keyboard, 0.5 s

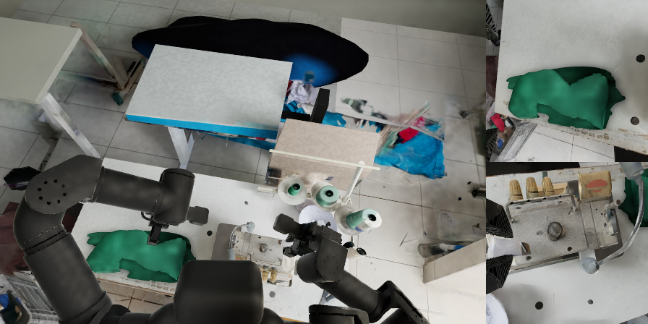R 154 1117 255, -28 95 12, 38 -1 93, 22. L -293 1029 304, -39 92 5, -8 2 -100, 95. Camera 1401, 0 89 46, 100 0 0

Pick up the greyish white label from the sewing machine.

R> a6 f22 w5 x5
